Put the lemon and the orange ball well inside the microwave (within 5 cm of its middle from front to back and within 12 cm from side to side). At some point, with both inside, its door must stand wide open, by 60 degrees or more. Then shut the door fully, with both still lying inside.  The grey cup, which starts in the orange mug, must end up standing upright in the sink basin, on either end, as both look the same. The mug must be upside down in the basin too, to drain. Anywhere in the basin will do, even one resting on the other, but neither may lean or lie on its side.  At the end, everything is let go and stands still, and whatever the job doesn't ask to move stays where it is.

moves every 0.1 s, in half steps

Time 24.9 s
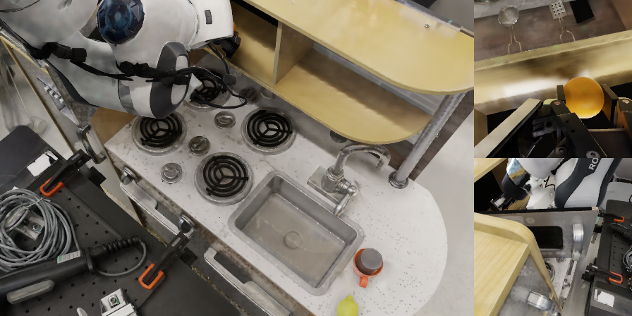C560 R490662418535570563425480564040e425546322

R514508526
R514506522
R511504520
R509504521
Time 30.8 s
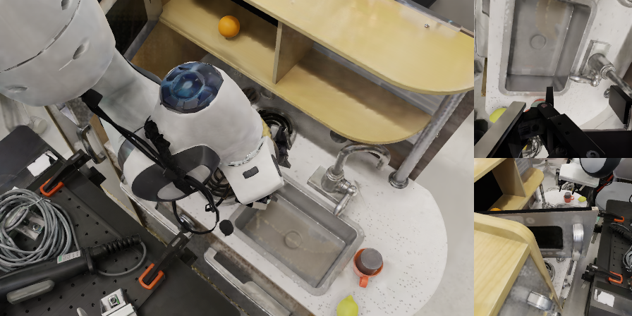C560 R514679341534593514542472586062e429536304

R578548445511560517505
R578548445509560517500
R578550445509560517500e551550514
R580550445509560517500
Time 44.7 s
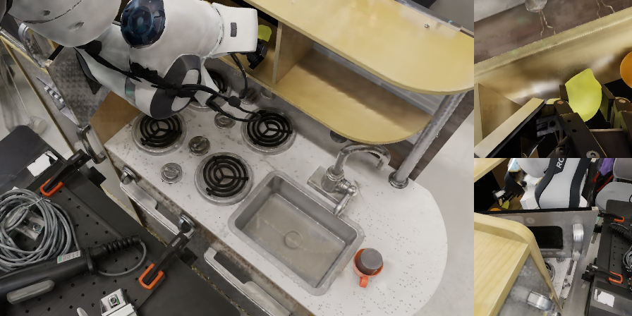C560 R505664414545568558439476576035e430550322

R497496492
R495498497
hold
hold
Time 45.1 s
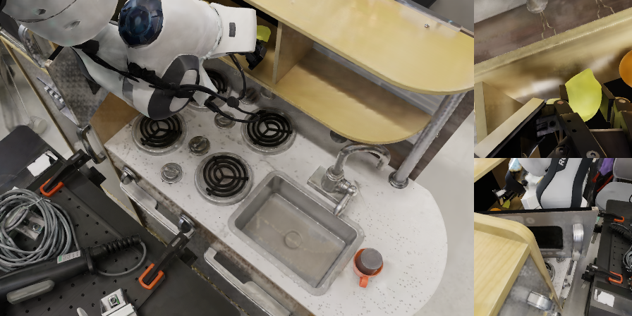C560 R504663413545569557439476576035e429549322

hold
hold
hold
R502502502500500502518
R502502502500500502518
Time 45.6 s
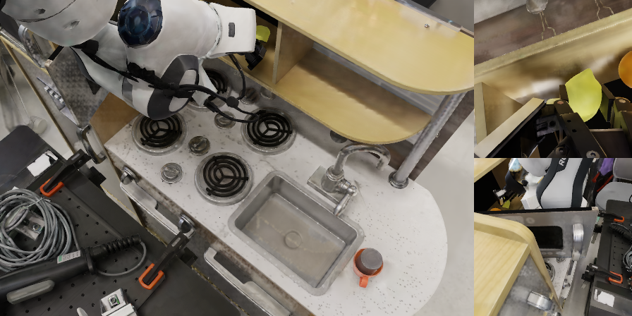C560 R504663413545569557439476576038e429549322

R502502502500500502518
R502502502500500502512
hold
hold
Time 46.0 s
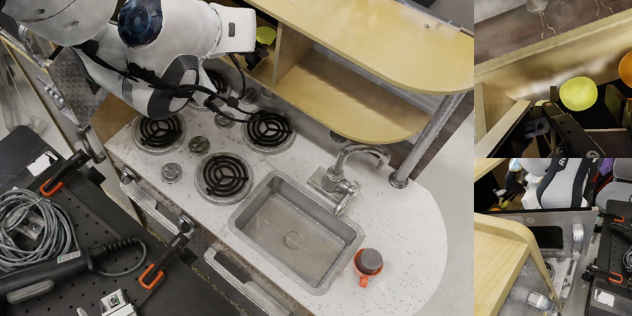C560 R504663413545569557439476576053e429549322

hold
hold
hold
R499500504
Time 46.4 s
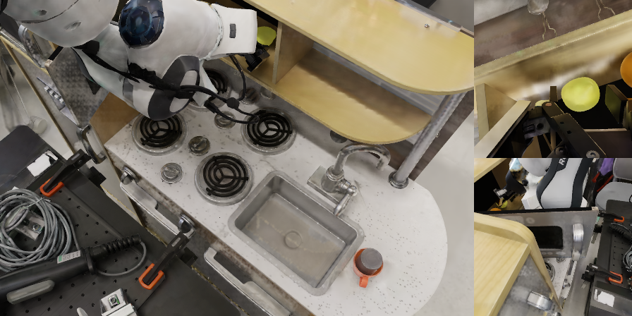C560 R504664413544569557440476576053e430549321

R501498504
R501498504
R489484480496498501500
R475472455492496501500
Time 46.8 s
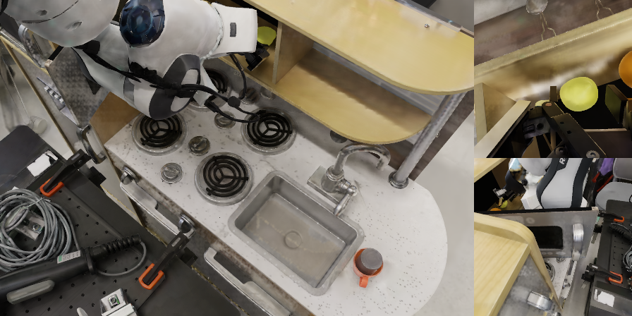C560 R504663413544569557439476576053e429548321

R466464441490496504500
R451460421479492507500
R437458409469488511500
R441464422471488511500
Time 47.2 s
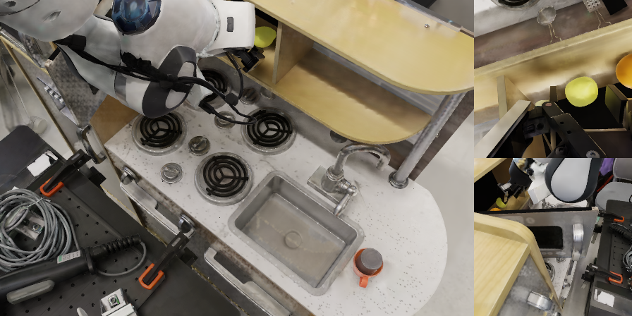C560 R500659405539576552437480575053e426540314

R433458423468492513500
R425458423466496517500
R431464436470498515500
R420454442473506519491
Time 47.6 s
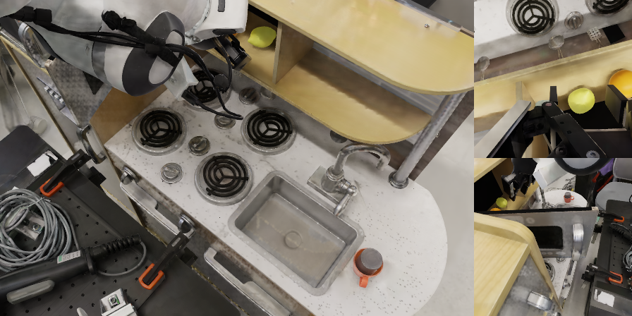C560 R493654397532586540438487577052e419531305

R410448445475518522491
R403444450478530528487
R398438457480536529494
R401438463484542529489
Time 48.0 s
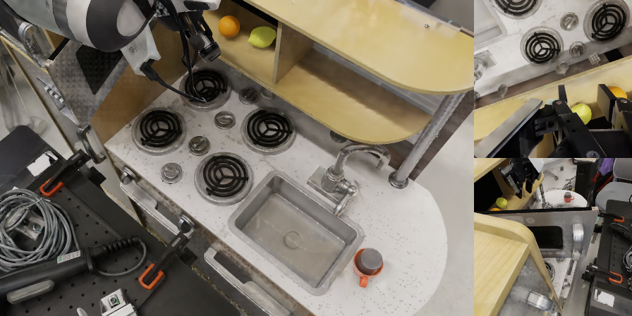C560 R481647391524594524450491586037e408524298

R406440468486544527494
R410442472488546526487
R415444477488546526493
R416444483490546526487
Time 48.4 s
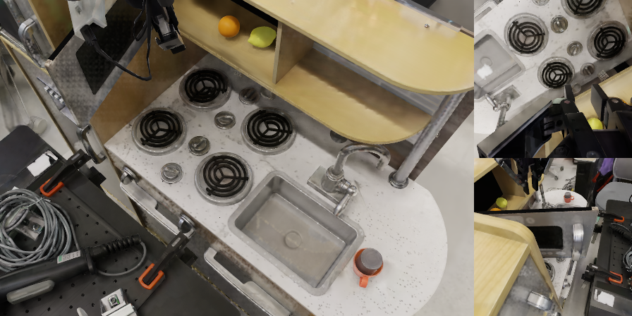C560 R468638386516598511472494596024e401520291

R418444491490548528494
R414444495492548528489
R413446500492546528494
R409446502492546528488
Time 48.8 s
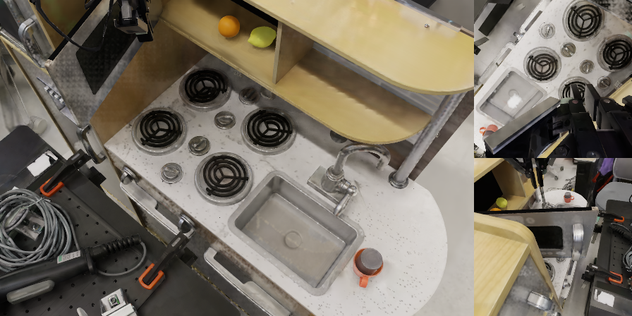C560 R457630382505600502496499600012e397518286

R408448504493546530494
R403452511492548528490
R399456516492548528495
R424470520495534521500
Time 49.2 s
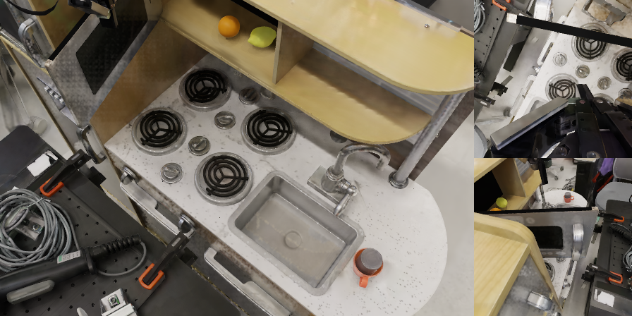C560 R445623381493600496519506598001e395517284

R421478529497532519500
R415484536499536516500
R418486535501532516500
R413502542500532514498
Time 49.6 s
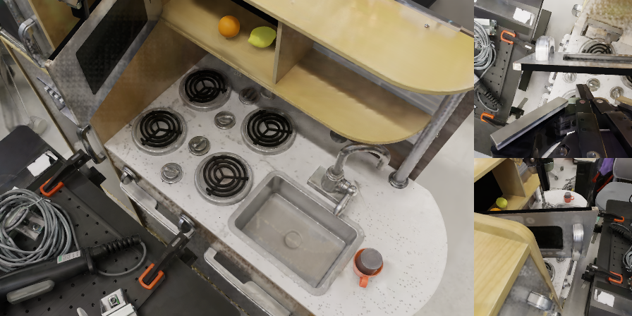C560 R435621383486599495534510593001e394517284

R412516542500532514498
R412526544500532514498
R431546535500524512498
R454558528502514510498
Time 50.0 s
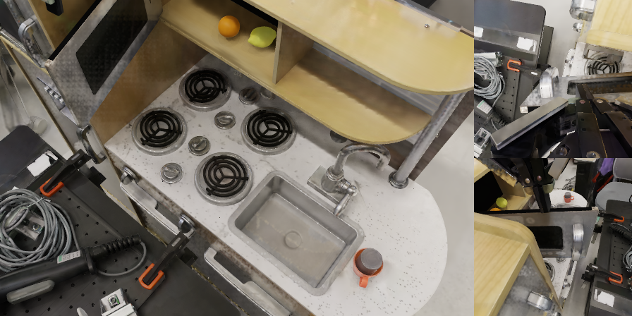C560 R425623387481598494546514588001e394518286

R475562522503510508498
R485558523507506505498
R487550522507506505498
R487542522507504503498
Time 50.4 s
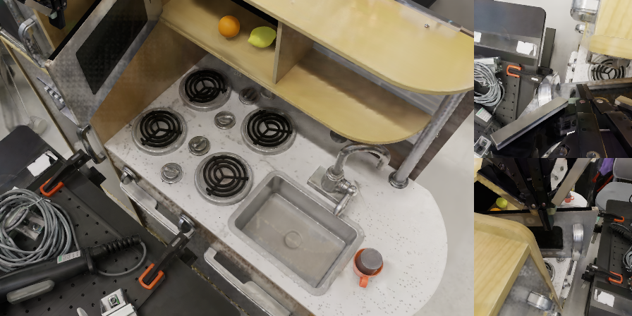C560 R424629387480598494547515587001e395518288

R487536520507504503498
R487532520509504503498
R485532521509504503498
R485532521507504503498
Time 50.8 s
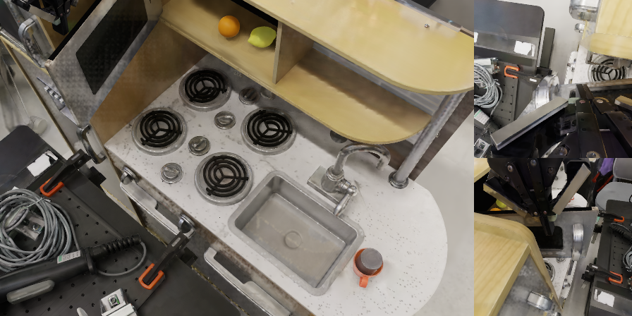C560 R424633387480598494548515587001e395518290

R485528521507504505498
R485522523507504505498
R485518523509504503498
R487514522509502503498
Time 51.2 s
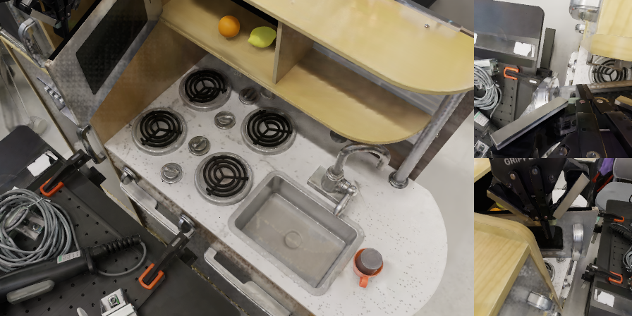C560 R424634387480598494548515586001e395519290

R487514520509502503498
R487512518507502503498
R488512516505502503498
R491510509
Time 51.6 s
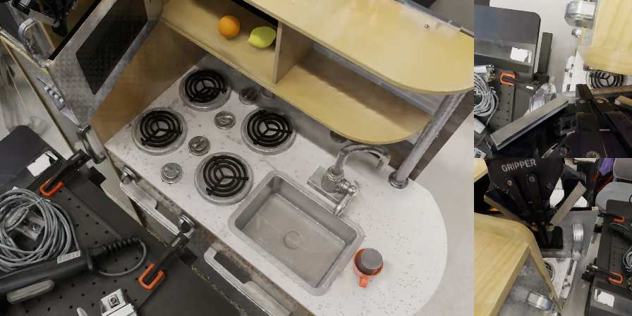C560 R422635389479598496549514586001e395519291

R497506507
hold
hold
R504496499
